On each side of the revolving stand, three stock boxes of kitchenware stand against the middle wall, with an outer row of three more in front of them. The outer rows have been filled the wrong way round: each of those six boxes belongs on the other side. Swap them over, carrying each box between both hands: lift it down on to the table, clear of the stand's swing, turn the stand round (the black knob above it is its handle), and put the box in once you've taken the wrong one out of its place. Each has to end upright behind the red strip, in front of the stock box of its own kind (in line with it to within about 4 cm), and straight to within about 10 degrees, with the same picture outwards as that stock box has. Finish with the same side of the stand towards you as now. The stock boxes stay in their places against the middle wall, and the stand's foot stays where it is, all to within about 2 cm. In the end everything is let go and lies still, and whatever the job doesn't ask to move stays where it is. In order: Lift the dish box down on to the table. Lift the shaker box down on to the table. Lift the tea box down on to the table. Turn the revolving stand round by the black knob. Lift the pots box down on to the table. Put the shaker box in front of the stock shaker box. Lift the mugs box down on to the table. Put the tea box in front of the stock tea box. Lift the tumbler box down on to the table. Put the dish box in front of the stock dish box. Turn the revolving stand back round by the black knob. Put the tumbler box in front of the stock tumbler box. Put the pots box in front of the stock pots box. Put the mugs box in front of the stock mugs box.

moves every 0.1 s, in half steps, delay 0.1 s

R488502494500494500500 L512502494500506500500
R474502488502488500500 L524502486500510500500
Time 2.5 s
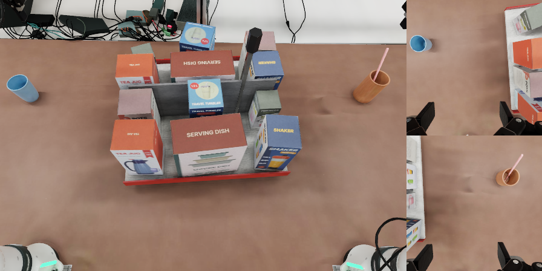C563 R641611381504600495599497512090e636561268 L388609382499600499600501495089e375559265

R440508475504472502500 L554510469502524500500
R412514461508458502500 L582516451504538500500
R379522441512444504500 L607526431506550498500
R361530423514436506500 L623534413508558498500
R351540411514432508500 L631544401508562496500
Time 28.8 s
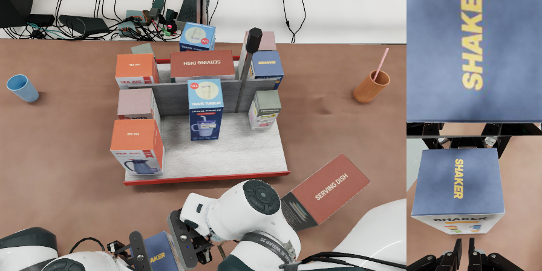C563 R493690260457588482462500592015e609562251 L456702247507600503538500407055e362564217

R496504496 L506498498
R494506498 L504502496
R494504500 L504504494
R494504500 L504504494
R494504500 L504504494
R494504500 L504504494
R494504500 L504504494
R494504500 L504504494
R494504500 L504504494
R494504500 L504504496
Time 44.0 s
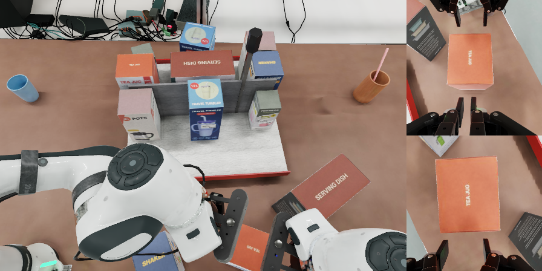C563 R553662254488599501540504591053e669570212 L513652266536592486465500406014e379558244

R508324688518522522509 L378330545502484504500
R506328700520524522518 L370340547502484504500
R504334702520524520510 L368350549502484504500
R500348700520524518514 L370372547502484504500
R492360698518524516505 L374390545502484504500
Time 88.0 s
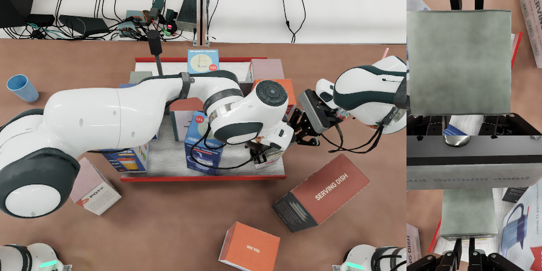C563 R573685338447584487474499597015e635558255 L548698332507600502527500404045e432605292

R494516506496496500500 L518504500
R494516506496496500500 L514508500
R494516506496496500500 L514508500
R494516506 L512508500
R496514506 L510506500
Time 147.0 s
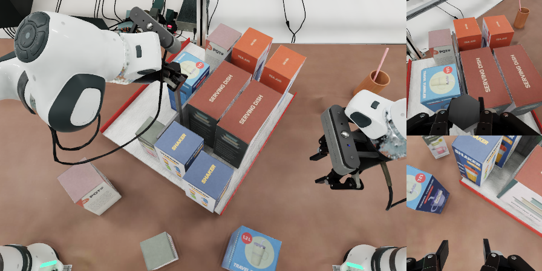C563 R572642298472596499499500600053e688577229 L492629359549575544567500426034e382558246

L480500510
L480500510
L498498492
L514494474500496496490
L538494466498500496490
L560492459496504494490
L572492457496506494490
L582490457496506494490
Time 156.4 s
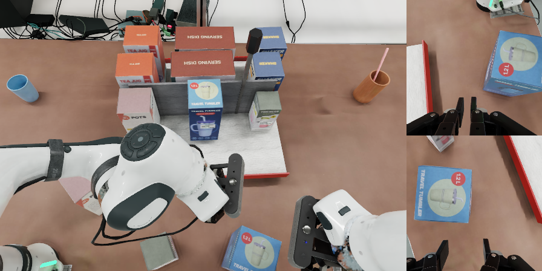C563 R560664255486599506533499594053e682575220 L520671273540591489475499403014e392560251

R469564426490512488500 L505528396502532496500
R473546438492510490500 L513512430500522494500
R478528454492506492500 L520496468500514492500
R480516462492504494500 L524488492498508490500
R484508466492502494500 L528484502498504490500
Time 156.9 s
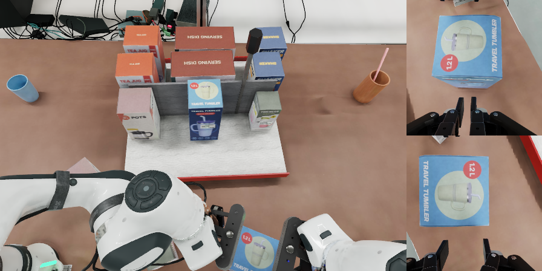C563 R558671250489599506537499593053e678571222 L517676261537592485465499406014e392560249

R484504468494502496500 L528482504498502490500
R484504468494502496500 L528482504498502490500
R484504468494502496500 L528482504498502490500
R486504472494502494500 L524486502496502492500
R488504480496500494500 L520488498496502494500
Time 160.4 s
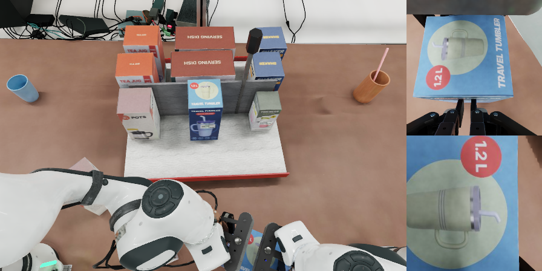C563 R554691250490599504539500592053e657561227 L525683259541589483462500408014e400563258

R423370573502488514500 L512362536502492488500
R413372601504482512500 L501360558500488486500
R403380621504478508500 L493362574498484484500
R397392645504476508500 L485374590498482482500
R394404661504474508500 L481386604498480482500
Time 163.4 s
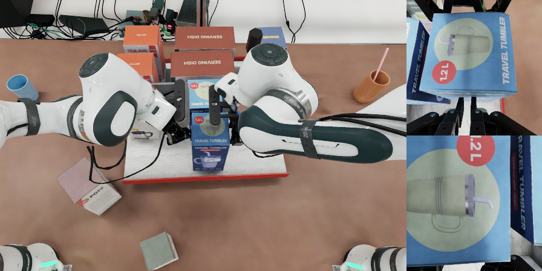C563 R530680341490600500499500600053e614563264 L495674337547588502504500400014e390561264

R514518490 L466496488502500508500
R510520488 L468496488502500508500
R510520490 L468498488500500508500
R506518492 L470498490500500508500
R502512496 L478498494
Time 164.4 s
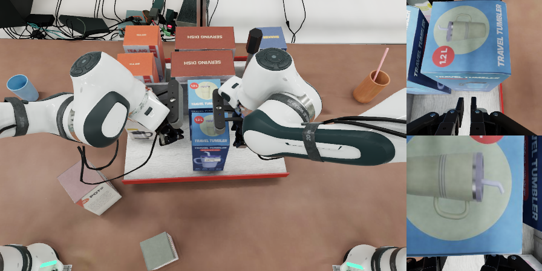C563 R532682339491600500496500600053e614563264 L490673336543590502504500400014e388560260

L506502502
L506502504
L506502504
L506502504
L506502504
L506502504
R500482502 L506484504
R500464502 L506466504
R500432500 L506436502
R502408498 L502408500
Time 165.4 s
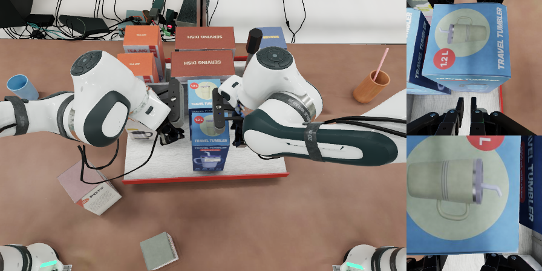C563 R531679339490599501496499600053e616562262 L491671336544590502504500400014e387559258

R496384492498502500500 L490388496502502500500
R488372490498506500500 L478378492502504502500
R456374474498514504500 L444392485502512506500
R424382461498522508500 L418408481502520508500
R379408441498530512500 L384440475502528512500
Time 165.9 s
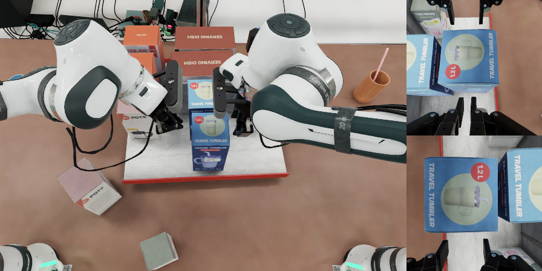C563 R527656337486599502500498600053e621560258 L487653335541591499500499400014e384558250

R349432427496536516500 L362464471504538514500
R327466418496542518488 L348482465506544514515
R315490420498544522488 L340494460508546514515
R303522428500546522470 L336506454508548514530
R301546436502546522481 L336516452510550514518
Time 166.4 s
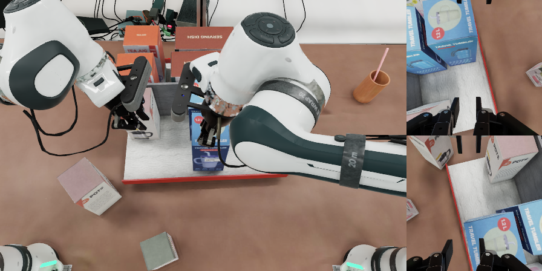C563 R498644320473596508525499597040e616561255 L461650332530595491477498403029e378558239

R299574442504546520475 L337536450510550514522
R295592442506546520490 L339554450510550512510
R293610442508546520493 L341576450512550512507
R291620440508544520500 L343590450512550510500
R293624442510544520500 L345596450514550508500
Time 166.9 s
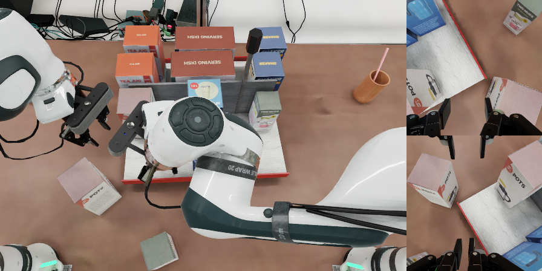C563 R462659303463590523553500585015e596571256 L428663325513598488449496414052e373560229

R295624446512544518500 L352598453516550506500
R310612456512540516500 L368586459516546504500
R324598464514536516500e352652477 L384574463516542504500
R364574483512528512500e388630485 L418550471514532500500
R404554501510522508500 L446530479512524498500
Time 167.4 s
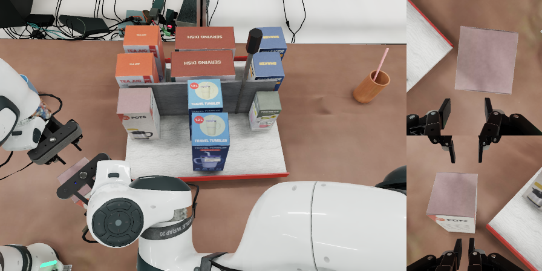C563 R436675291461585535569501572015e576586253 L405679320505599491432496427052e370561223

R442532517506514504500 L474510486510518496500
R468516524506510502500 L490498492508514496500
R484512522504508500500 L498494496506510494500
R490512518504506498500 L500494496506510494500
R494518514502506498500 L500494496506510494500
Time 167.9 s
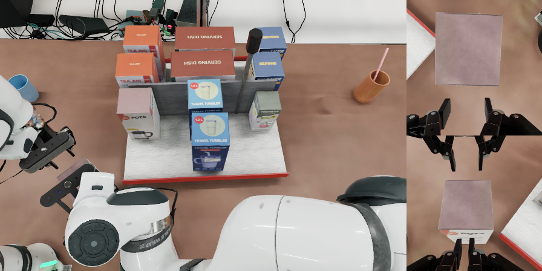C563 R429677292460583538572502570015e569594252 L402681319503600492429497429052e369562220

R494520512502506498500 L500494496506508494500
R492522510 L500494496506506494500
R492518506 L502496494504504494500
R492512504 L506498494
R496504504 L508500496
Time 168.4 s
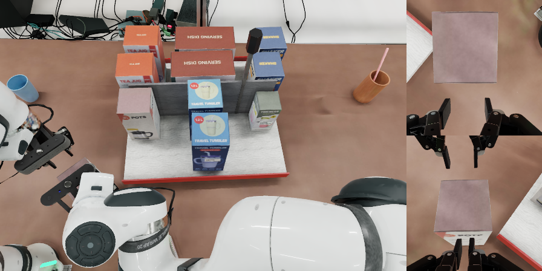C563 R428680293462583540573500568015e568596252 L401680318505600495427500432052e368563217

R498496502 L510500498
R502494502 L510500500
R504494500 L508500500
R504498498 L506500502
R506500498 L506500502
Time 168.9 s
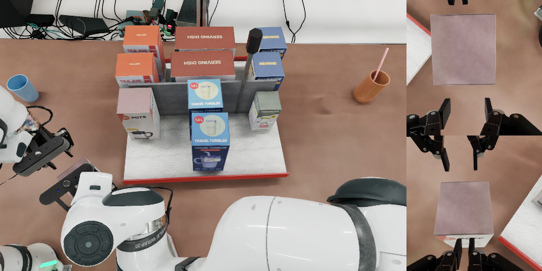C563 R428679294462583541574501568015e567597253 L401680318505600495426501432052e368564216

R506500496 L506502502
R506500496 L504502502
R506500496
R506500498
R506498498
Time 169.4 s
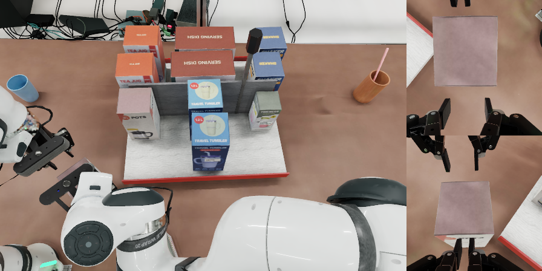C563 R428679293462583540574501568015e567597253 L402680318506600495427501432052e368564216

R506498500
R506498498
R506498498
R506498498
R506498498
R504498500
hold
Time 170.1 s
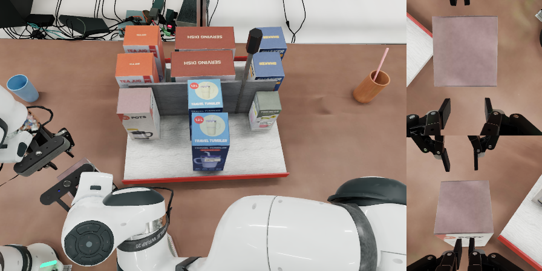C563 R428679293462583540574501568015e567597253 L402680318506600494427501432052e368563217

hold
hold
hold
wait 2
R494518496 L498528500
R490538492 L498558500
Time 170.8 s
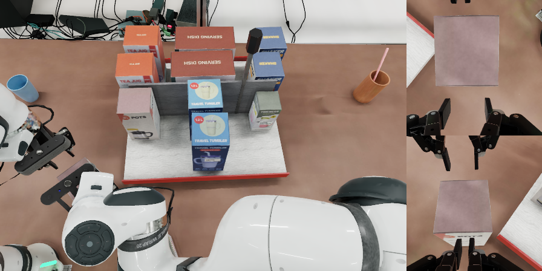C563 R429679293462583540574501568015e567597253 L402680318506600494427501432052e368562220

R490562492500498498500 L498600498
R486582494 L498632494
R476582500 L502628486
R468574508 L508610480
R462548516502500506500 L514570476
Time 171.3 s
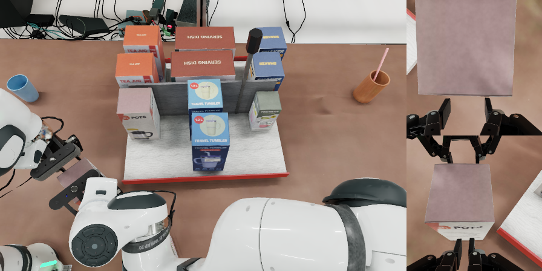C563 R430690292465585539573498569015e566599253 L402699319506600495428501431052e371559231

R456524524502502508500 L518536474
R456508524502502508500 L512512480
R460502518502500508500 L506500484
R466504510502500506500 L500496488
R470508506 L498496490
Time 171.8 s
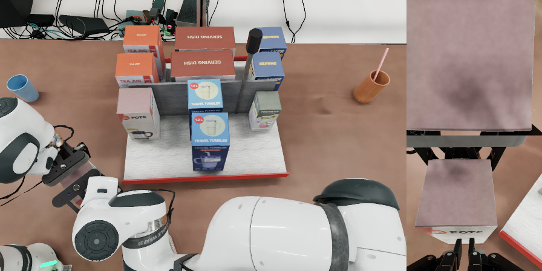C563 R428692294464585539573499568015e564603254 L404704317506600493427499432052e373558239

R472510504 L498496490
R472510504 L498496490
R472508504 L498496490
R476500504 L498496490
R480492504 L498494492
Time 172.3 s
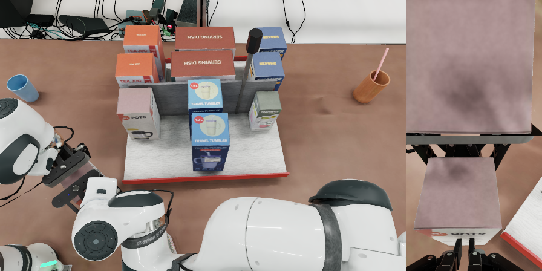C563 R426695294464584539573499569015e563606254 L404704316506600493427500432052e373558238

R488486504 L498494494
R494484504 L500494496
R498484504 L502496498
R498486504
R500490504
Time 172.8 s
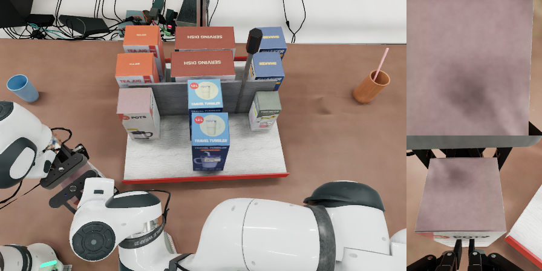C563 R425695294463584540573500569015e562608254 L404703316506600495427501432052e372558236

R502492502 L502502496
R502492502 L502504496
R502492502 L502504496
R502494500 L502504496
R502494500 L502504496
R502494500 L502504496
R502494500 L502502496
R502494500 L502502498
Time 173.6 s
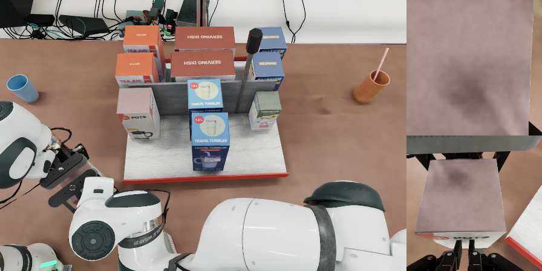C563 R425694295463584540573500568015e562608254 L404703316506600495427501432052e372558235

R502496502 L504502498
R504496502
R504496502
R504498502
R504498502
R504498502
R500494512502500502500 L508504490496502502500
R494488524504500504500 L512508482494502502500
R490484532506500506500 L516510474492502502500
R486480542506500506500 L520512466490502502500
R486474544506500508500 L520508464490502502500
R488470546506500508500 L520504464490502502500
R488454546506500506500 L520488468494502502500
R490438544506498506500 L518472472
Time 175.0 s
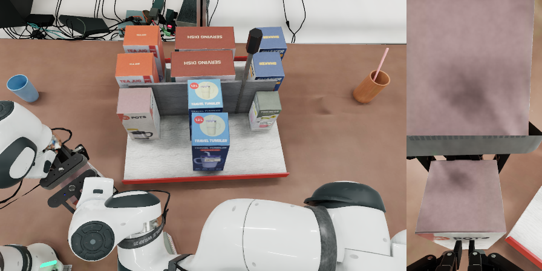C563 R424693294463584539573501568015e563607254 L404703315506600494427500432052e372558234

R488420544506498506500 L518452472
R484408544506498508500 L516436472
R486394542506498508500 L516420472496500500500
R490388542506496508500 L514412470
R498386542504494508500 L518408472496496502500
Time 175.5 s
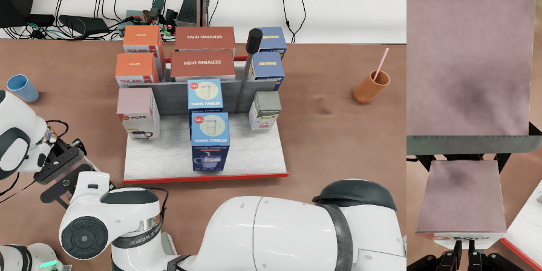C563 R425682295464584540573500568015e565602254 L405691316508599493427501432052e370560226

R506386542502490508500 L522406474494494502500
R512398546502484508500 L532418484492488502500
R516408548502480508500 L540432494492484502500
R521426552500472510500 L550450510494476502500
R522442548500466510500 L560464521498470500500
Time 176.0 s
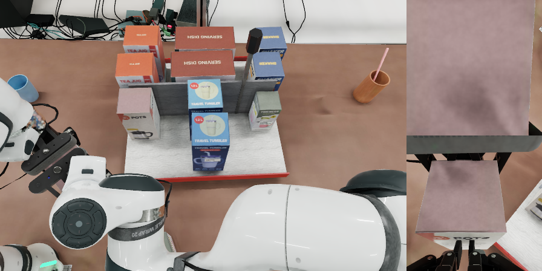C563 R430666298462585536568499574015e572592256 L409676317509599493432501427052e368563217

R526456548500460512500 L570478527498466500500
R526466546498456512500 L578488533498462498500
R528472548498456512500 L586496537496458496500
R528476550500454512500 L590500541496458494500
R526476550500456512500 L594500545498456494500
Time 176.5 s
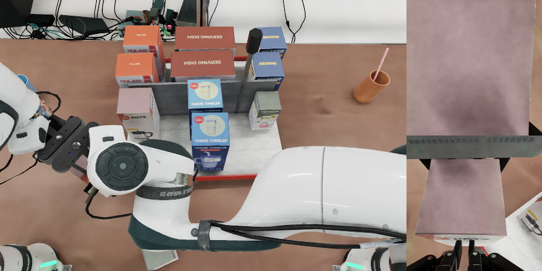C563 R441663308457587524548500588015e582582264 L416672322509600496451501413052e370562220

R524478546500456512500 L596498547498456494500
R522476544500456514500 L598498549498458494500
R518476540500456514500 L601496551498458492500
R510482536498458516500 L601496555500458492500
R504488532496458516500 L601496557500460492500
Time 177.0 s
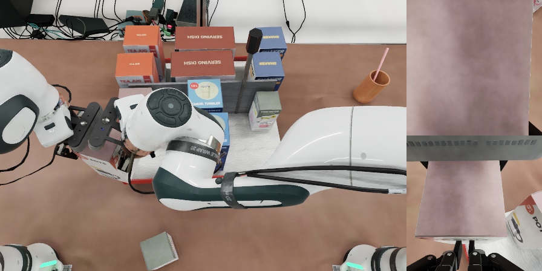C563 R454664321454588511523499597015e591578273 L425673327509600499476501403052e375560227

R492492528496460518500 L597504559502462492500
R482496524494462518500 L597508559502464492500
R476506518494468516500 L589522555504468492500
R470516512494472512500 L578534549504472492500
R460530504496478510500 L568546545504480492500
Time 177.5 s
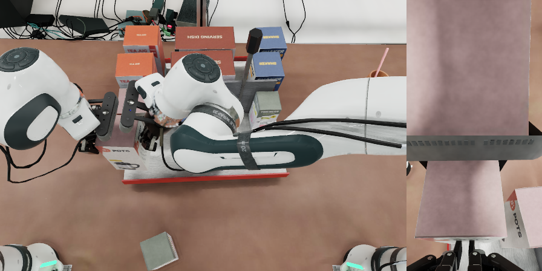C563 R464667332453588501501499600015e597578281 L434676332509600502498502400052e378559234

R452540496498484510500 L560552541504486492500
R446540489496492510500 L552552537504492492500
R444540483496496510500 L546550536506496494500
R440532477496498510500 L540540536506498494500
R436524475496500512500 L538532536508500494500
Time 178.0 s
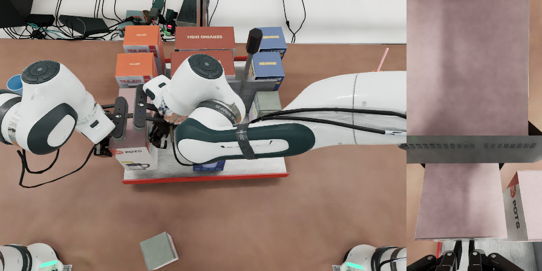C563 R467677335456590498495499600015e597581285 L438686332510600501504500400052e381558243

R448518479496500510500 L522520530506500496500
R462514480496500506500 L508514524504500498500
R492506494498500504500 L476506516504500502500
R524500506500500500500 L444504511502500504500
R522498504 L446502513
